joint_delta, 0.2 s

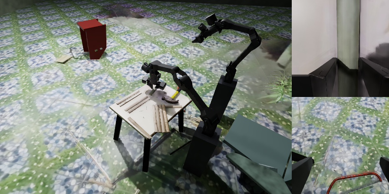R joints 0 70 74 -45 0 -1, 351 -309 289, 76 0 -65, 2 -100 1, 86. L joints -18 149 134 -70 11 70, 485 123 14, 3 -20 -98, -100 -4 -2, 29. Camera 13 1044 862, 38 -64 -67, -86 -51 0

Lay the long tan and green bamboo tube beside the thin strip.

L500488486508500500492
